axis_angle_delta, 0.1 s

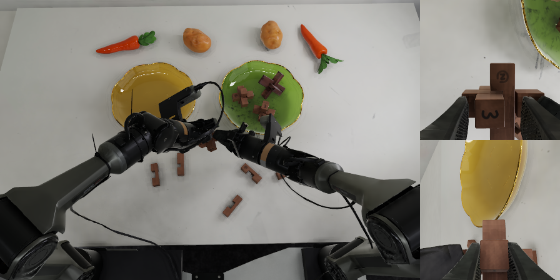R 293 -32 128, 51 75 -42, -2 -48 -88, 18. L 289 17 138, 30 -39 -87, 24 -85 46, 34. Camera 0 0 850, 37 -1 -93, -2 -100 0

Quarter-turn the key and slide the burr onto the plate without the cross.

right position: 0.0 0.0 0.0; gripper: 0.3
left position: -0.4 0.1 -0.5; rotation: 0.52 0.69 -0.50 0.8; gripper: 0.8
